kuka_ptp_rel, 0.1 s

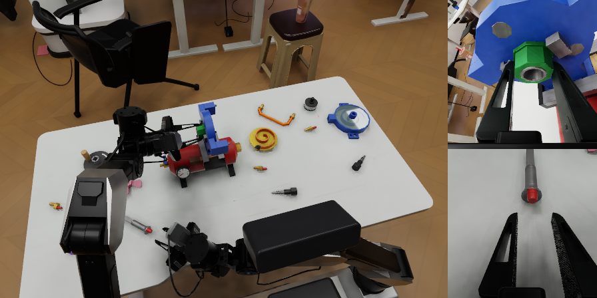R joints 74 138 -69 -45 -25 9, 231 195 39, 65 68 -32, 73 -69 2, 30. L joints -16 125 -83 -18 -59 65, 442 45 173, 17 -97 -18, -74 0 -68, 32. Camera -51 109 805, 55 -16 -82, -27 -96 0

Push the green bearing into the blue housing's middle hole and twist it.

R: GRIP(30.0)
L: PTP_REL {A1 0.00, A2 0.00, A3 0.00, A4 -0.01, A5 0.03, A6 -0.11}
L: GRIP(51.0)
